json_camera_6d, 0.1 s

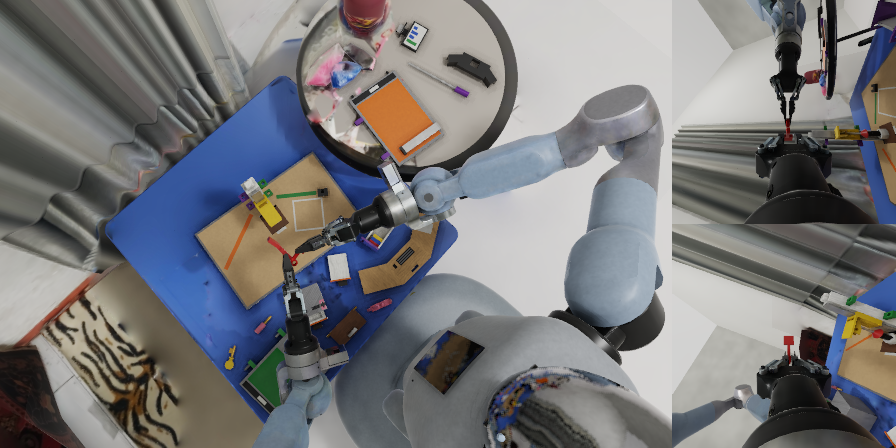R -71 51 1049, -91 41 -8, -16 -16 97, 8. L -98 66 1050, -15 -97 -18, -16 -16 97, 24. Camera 1304, 0 -15 -99
{"right": {"position": [-0.071, 0.051, 1.049], "rotation": [-0.383, -0.899, -0.214, -0.159, -0.163, 0.974], "gripper": 0.008}, "left": {"position": [-0.098, 0.066, 1.050], "rotation": [0.976, -0.174, 0.131, -0.159, -0.156, 0.975], "gripper": 0.024}}

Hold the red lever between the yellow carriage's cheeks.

{"right": {"position": [-0.071, 0.051, 1.048], "rotation": [-0.384, -0.898, -0.213, -0.159, -0.163, 0.974], "gripper": 0.000}, "left": {"position": [-0.097, 0.063, 1.047], "rotation": [0.977, -0.166, 0.131, -0.159, -0.170, 0.973], "gripper": 0.000}}
